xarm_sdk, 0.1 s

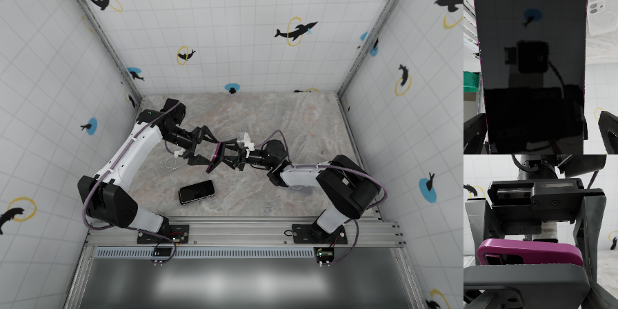R 243 66 239, 13 98 13, 99 -13 -2, 52. L 242 94 236, -10 -79 -61, 99 -13 1, 87. Camera -120 2 852, 49 3 -87, 0 -100 -4
right.set_servo_cartesian([243.1, 65.9, 239.1, -9.7, -82.6, -88.0])
right.set_gripper_position(473)
left.set_servo_cartesian([241.7, 93.6, 235.6, 178.7, 52.3, 81.3])
left.set_gripper_position(797)

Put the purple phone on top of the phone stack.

right.set_servo_cartesian([243.2, 65.9, 239.2, -9.7, -82.6, -87.9])
right.set_gripper_position(107)
left.set_servo_cartesian([237.4, 94.6, 234.6, 179.7, 52.0, 82.6])
left.set_gripper_position(807)
